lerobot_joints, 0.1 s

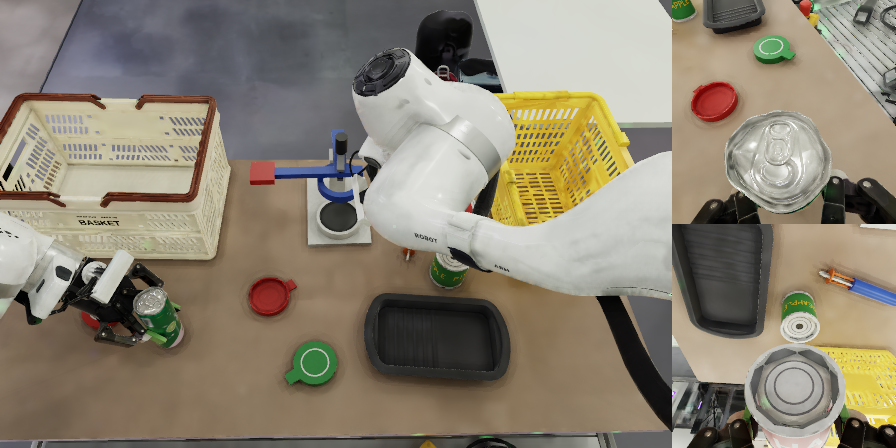R joints 21 -5 14 -119 -22 103 -55, 445 -209 219, 8 -43 -90, 99 17 1, 68. L joints -31 -10 35 -154 -49 117 142, 335 266 67, -19 -76 -63, -97 23 1, 54. Camera -10 -4 864, 57 -2 -82, -2 -100 2
{"right_j1.pos": 20.7, "right_j2.pos": -4.8, "right_j3.pos": 13.7, "right_j4.pos": -119.1, "right_j5.pos": -22.5, "right_j6.pos": 102.6, "right_j7.pos": -55.0, "right_grip.pos": 77, "left_j1.pos": -30.5, "left_j2.pos": -9.8, "left_j3.pos": 35.2, "left_j4.pos": -153.9, "left_j5.pos": -49.3, "left_j6.pos": 116.9, "left_j7.pos": 142.3, "left_grip.pos": 61}

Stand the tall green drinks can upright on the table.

{"right_j1.pos": 20.7, "right_j2.pos": -4.8, "right_j3.pos": 13.7, "right_j4.pos": -119.1, "right_j5.pos": -22.5, "right_j6.pos": 102.6, "right_j7.pos": -55.0, "right_grip.pos": 31, "left_j1.pos": -30.7, "left_j2.pos": -9.5, "left_j3.pos": 35.4, "left_j4.pos": -153.7, "left_j5.pos": -50.0, "left_j6.pos": 116.8, "left_j7.pos": 142.9, "left_grip.pos": 15}
